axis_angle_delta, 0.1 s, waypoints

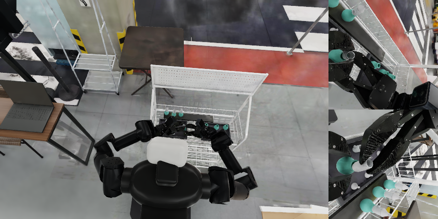R 450 -123 102, 35 73 -59, 90 -43 0, 37. L 450 -115 162, 45 -73 -51, -86 -52 -2, 18. Camera -101 12 1335, 50 2 -87, 7 -100 2

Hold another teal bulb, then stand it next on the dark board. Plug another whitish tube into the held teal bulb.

right position: 0.0 0.0 0.0; rotation: 0.66 -0.28 0.70 0.2; gripper: 0.0
left position: -0.1 0.1 -0.2; rotation: 0.17 0.97 -0.15 0.2; gripper: 0.0
